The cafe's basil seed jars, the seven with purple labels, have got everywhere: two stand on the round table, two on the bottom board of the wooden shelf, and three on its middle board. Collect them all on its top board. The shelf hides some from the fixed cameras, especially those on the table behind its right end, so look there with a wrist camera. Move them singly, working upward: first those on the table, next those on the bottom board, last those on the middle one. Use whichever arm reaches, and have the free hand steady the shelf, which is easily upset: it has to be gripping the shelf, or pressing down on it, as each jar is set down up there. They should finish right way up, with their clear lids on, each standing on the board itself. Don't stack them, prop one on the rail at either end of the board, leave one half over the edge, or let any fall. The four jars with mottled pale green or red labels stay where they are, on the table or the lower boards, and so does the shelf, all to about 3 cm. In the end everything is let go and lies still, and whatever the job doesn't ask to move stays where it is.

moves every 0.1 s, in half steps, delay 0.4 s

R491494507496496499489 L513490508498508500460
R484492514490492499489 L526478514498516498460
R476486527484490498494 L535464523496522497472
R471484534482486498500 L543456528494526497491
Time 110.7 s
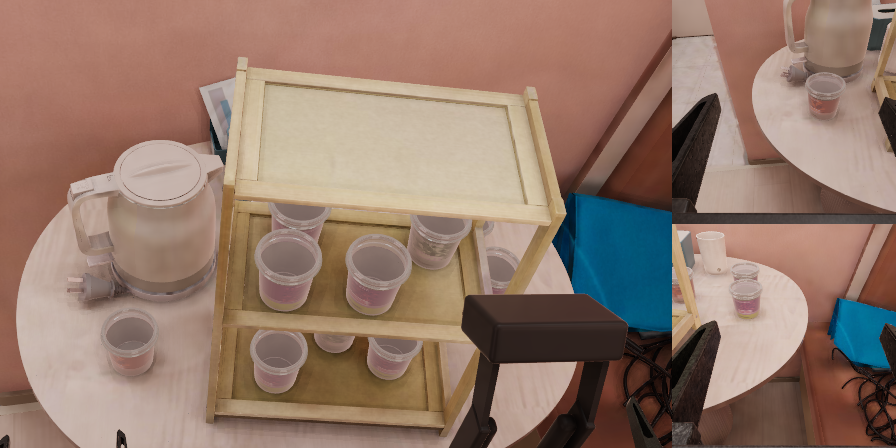C548 R617695363485502599599495515100 L457695340484504599599506516100

R472488547480486495500 L546452534494530497500
R465492550480480495500 L546452536494530499500
R481498540484488496500 L537466527494524499500
R478502543486486496500 L526464530496520497500
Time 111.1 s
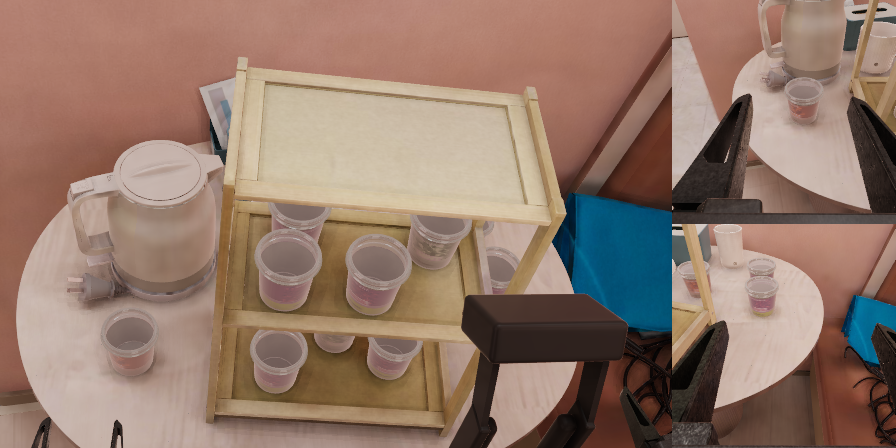C548 R613693367478509597597496522089 L463691343496506600600505503060

R474506555487480494500 L540456536496530497500
R484508544488488496500 L532466529496526499500
R492518547488488496500 L530466530496526499500
R482522556488478496500 L533458537496530499500
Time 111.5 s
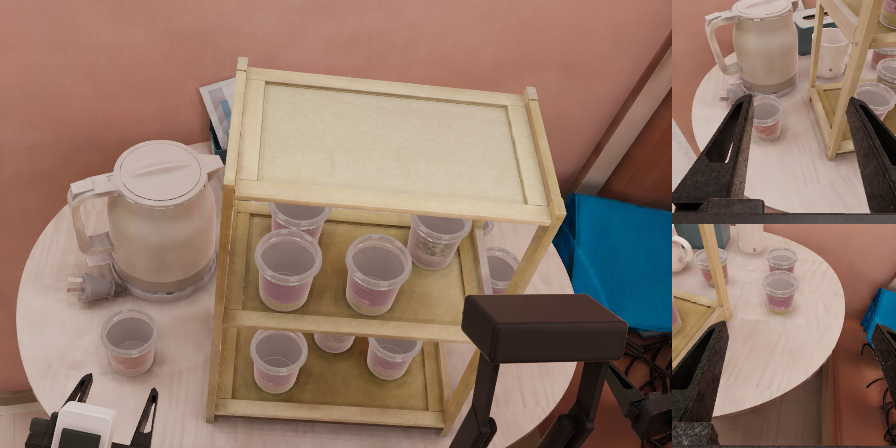C548 R607691375467520592594496534089 L471683349515510598599504485059

R496524546488490498500 L520468531496520499500
R498526544492488499500 L518468529498522498500
R495528554494478497500 L528460534498532498500
R502532545490488499500 L512474532496520499500
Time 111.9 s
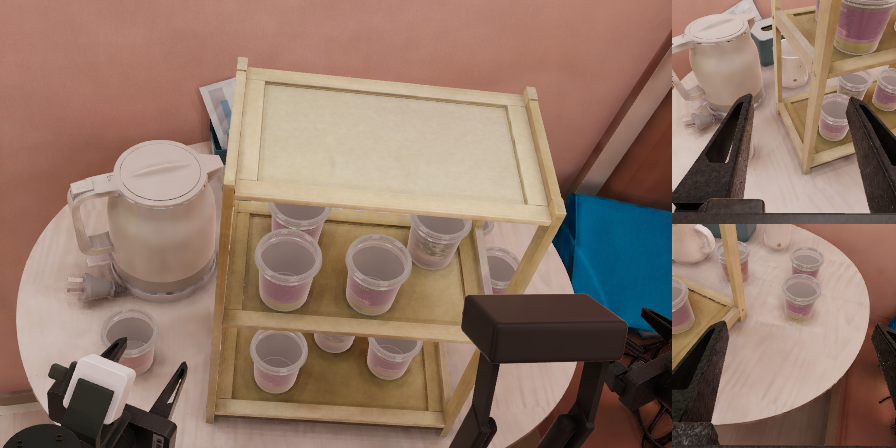C548 R602692384455527585588495548089 L478677355534513593594503465059

R504534543494488501500 L508476527498518500500
R499534550498480500500 L515470524500524498500
R504540543494488499500 L509478525498518498500
R504540543496486501500 L505480521500514500500
